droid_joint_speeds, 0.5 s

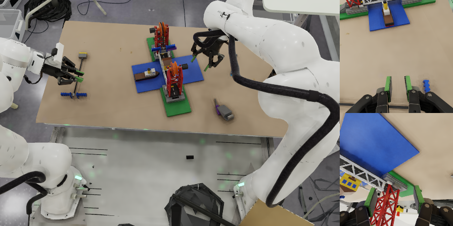R joints 39 10 -23 -115 32 112 33, 488 -152 106, -26 37 -89, -50 -84 -21, 60. L joints 4 -7 14 -146 -53 114 136, 417 368 76, 8 -76 -64, -99 -10 0, 23. Camera -224 -27 1051, 44 0 -90, 4 -100 2

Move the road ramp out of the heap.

[0.00, -0.20, -0.01, -0.26, -0.14, 0.06, -0.34, 0.27, 0.14, 0.05, 0.18, 0.03, 0.24, -0.18, 0.18, 0.73]
